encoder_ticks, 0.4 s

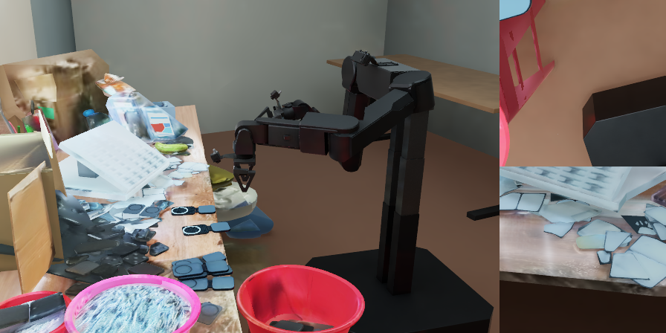R joints -2 6 -2 -133 -5 -2 63, 510 -226 193, 95 0 -31, 0 -100 1, 99. L joints 75 -28 -78 67 76 23 -89, 680 197 126, 0 0 -100, -26 -96 0, 88. Torso joints 120. Base. Camera 1085 1821 793, -24 -91 -34, -97 25 0
2030,2111,2020,534,1986,2027,2760,99,2900,1727,1163,2816,2915,2306,1030,88,120,0,0,2048

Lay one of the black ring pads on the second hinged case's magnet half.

2030,2111,2020,534,1986,2027,2760,99,2900,1727,1163,2816,2915,2306,1030,88,120,19,-2,2043
